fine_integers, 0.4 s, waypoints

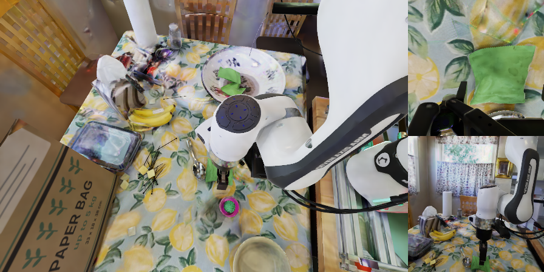R 420 39 46, 0 -4 -100, -11 99 -4, 88. Camera 441 230 638, 9 -44 -89, -98 -20 1
42030,3904,4563,1749,-31352,685,8794

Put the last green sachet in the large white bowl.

42203,3852,187,1732,-31370,706,8832
